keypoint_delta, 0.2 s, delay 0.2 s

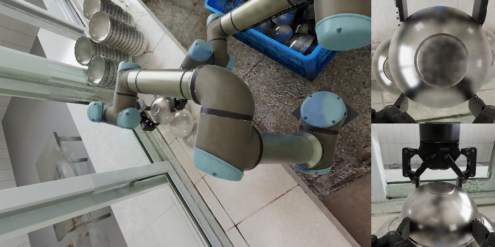R -584 720 134, -79 36 -50, -54 1 84, 88. L -675 727 78, 0 100 1, 53 1 -84, 88. Camera 879, -56 83 5, 83 56 0

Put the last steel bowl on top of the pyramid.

R488533494498501505503501498 L489530494501499500501499500
